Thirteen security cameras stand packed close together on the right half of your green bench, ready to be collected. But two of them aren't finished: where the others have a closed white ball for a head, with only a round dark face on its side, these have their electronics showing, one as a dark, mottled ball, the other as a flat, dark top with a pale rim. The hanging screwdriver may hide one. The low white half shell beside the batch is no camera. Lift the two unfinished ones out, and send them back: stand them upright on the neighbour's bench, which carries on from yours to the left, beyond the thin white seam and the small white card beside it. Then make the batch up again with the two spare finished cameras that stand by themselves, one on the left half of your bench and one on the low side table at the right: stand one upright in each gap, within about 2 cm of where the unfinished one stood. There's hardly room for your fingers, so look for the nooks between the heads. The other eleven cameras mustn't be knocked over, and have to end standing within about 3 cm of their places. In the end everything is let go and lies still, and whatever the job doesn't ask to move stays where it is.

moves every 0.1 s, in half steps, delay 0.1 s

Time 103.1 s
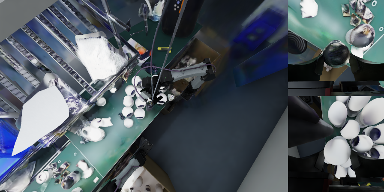C578 R514710292469582452429513569082 L381723125444582506509499600081

R509522504
R509522504
R509520504
R509520504
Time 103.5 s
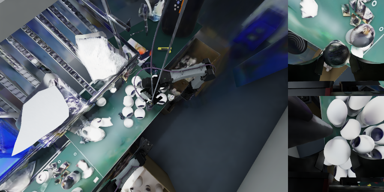C578 R514713292469582452429513569082 L381723125444582506509499600081

R510522506
R510522506
R510522506
R510522506
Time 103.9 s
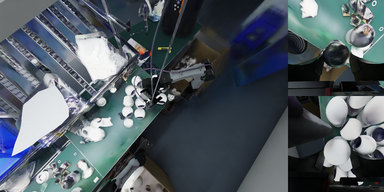C578 R514715292469582452429513569082 L381723125444582506509499600081

R512522505
R512524505
R512524505
R512524505
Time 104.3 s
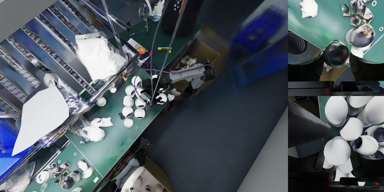C578 R513717292468582452428513569082 L381723125444582506509499600081

R512524505
R512526505
R512526505
R512528505
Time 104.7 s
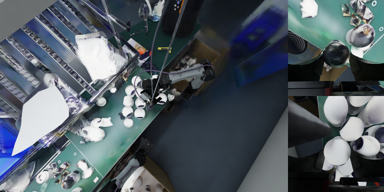C578 R513720292468582452428512569082 L381723125444582506509499600081

R512528505
R512528505
R512530505 L501504502
R512530505 L501510502
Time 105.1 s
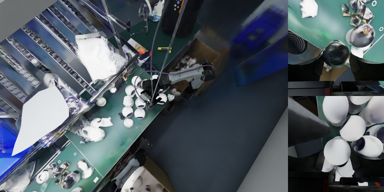C578 R514722292468582452428512569082 L381723125444582506509499600081

R512530505 L501512502
R510530506 L503516501
R510532506 L503520501
R510532506 L503522501
